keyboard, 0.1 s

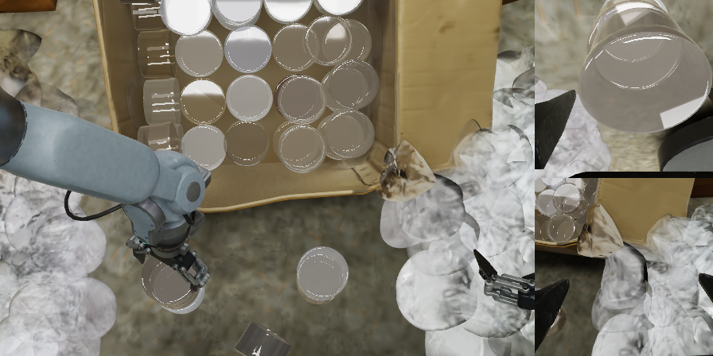R 344 825 197, -21 61 77, 96 -1 28, 101. L -172 1018 178, -13 96 -24, 87 0 -49, 101. Camera 1195, 0 94 33, 100 0 0

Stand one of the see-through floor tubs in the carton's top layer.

R> a5 f6 L> f1 w1 x25
